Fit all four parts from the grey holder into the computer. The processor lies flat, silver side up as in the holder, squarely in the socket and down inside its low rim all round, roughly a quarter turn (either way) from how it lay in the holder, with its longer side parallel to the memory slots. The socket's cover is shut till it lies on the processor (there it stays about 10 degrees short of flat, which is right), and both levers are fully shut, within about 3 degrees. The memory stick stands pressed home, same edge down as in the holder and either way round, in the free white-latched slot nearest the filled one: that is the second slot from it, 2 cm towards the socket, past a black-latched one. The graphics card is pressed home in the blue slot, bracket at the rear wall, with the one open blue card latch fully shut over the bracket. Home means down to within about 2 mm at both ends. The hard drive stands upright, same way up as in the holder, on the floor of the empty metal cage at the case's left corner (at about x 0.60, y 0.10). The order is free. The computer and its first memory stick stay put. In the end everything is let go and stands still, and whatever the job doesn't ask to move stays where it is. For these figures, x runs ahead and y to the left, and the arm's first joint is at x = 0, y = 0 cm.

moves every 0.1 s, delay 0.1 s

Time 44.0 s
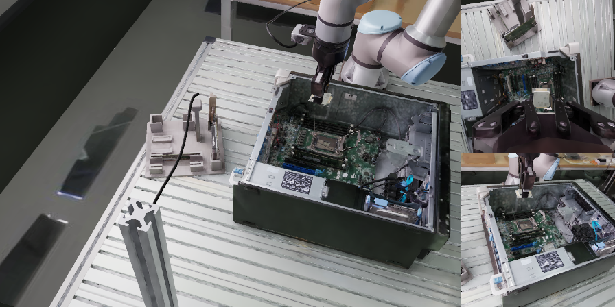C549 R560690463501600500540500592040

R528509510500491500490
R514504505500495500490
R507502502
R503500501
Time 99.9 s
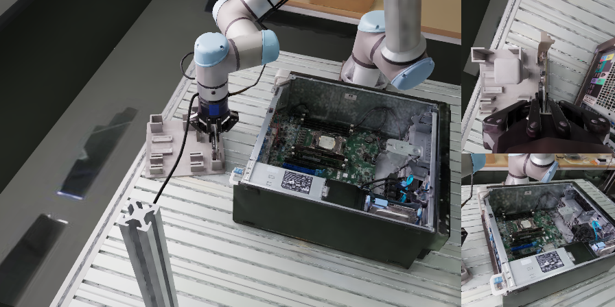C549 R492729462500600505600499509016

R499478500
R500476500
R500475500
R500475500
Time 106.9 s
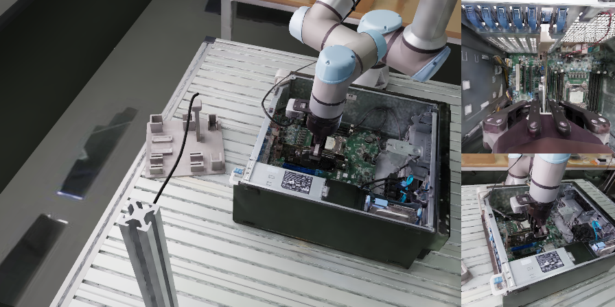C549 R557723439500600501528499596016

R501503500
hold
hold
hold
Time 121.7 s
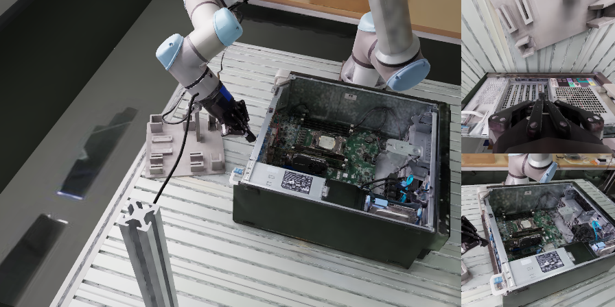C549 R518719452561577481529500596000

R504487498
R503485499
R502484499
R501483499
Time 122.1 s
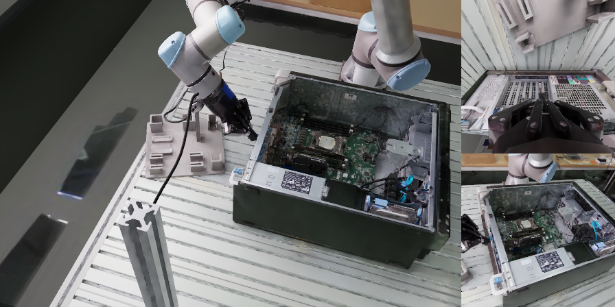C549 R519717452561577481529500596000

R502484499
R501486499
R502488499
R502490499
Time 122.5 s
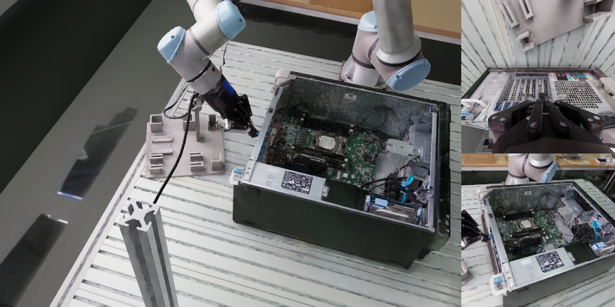C549 R519713452562577481529500596000

R503491498
R503493498
R503493498
R503494498
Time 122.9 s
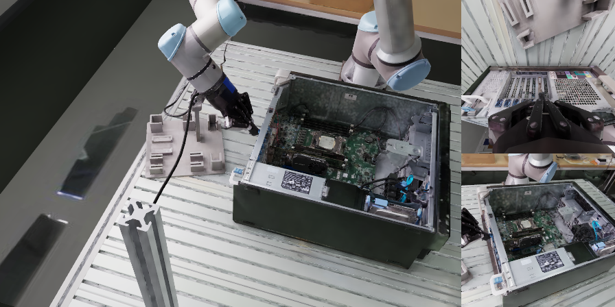C549 R519712451562577481529500596000

R502495498
R502496499
R501497499
R501497499
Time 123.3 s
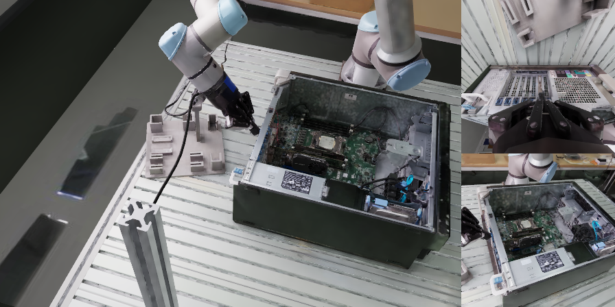C549 R520711451561577481529500596000

R501498499
R501498499
R501498499
R501498499
R501498499
R501498499
R501498499
R501498499
R501498499
R496498501
R490499503
R487499504
R485496505500500500540
R485492505500500500540
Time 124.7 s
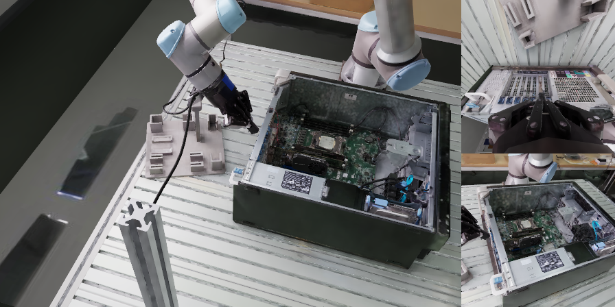C549 R518710451561577481530500596000

R485487505500500500540
R485484505500500500540
R486482505500500500540
R489486504500500500540
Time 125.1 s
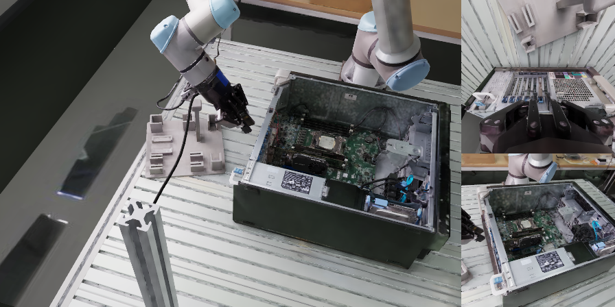C549 R515707452561577481530500596031

R489486504500500500540
R489485504500500500540
R488484505500500500540
R487482505500500500534
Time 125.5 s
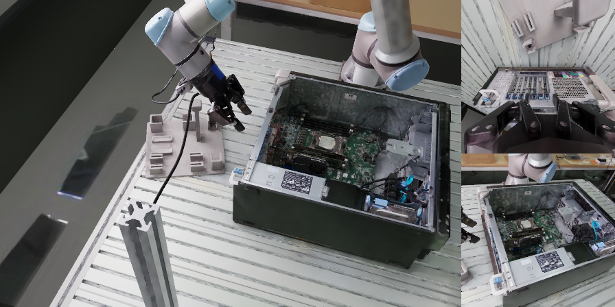C549 R512703453561577481530500595063

R486482505501500500520
R489486504501500500511
R492491503500500499508
R495495502
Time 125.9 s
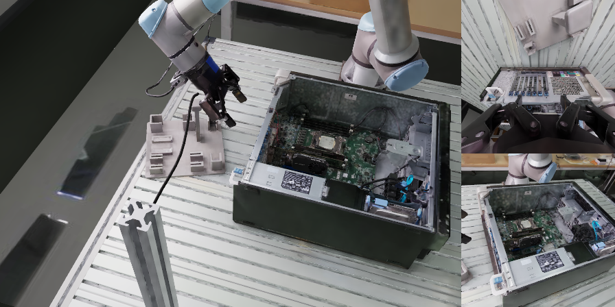C549 R509698454561577481530500595089

R497498502
R498500501
hold
hold
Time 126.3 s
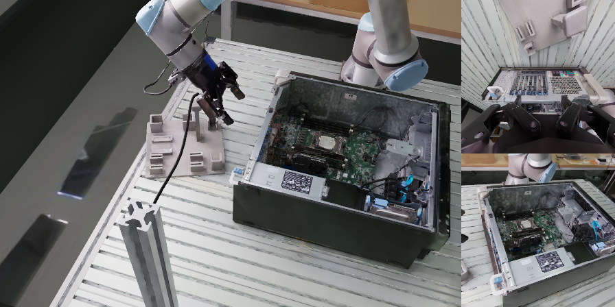C549 R508697455561577481530500595090

hold
hold
hold
hold
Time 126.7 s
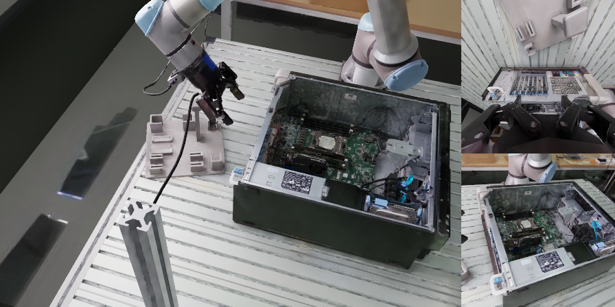C549 R508698455562576481530500595090

hold
hold
hold
hold
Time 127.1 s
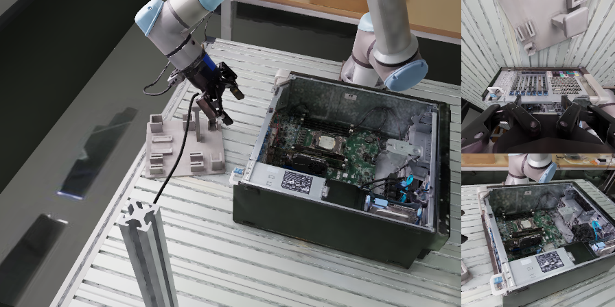C549 R508698455562576481530500595090

hold
hold
hold
hold
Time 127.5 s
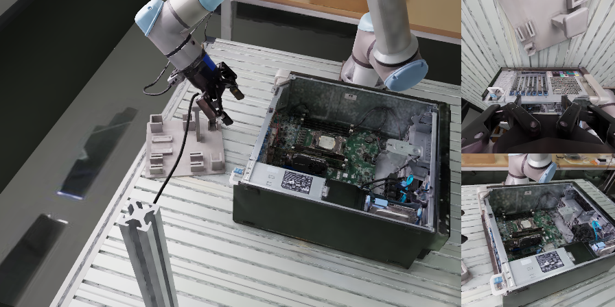C549 R508698455561576481530500595090

done
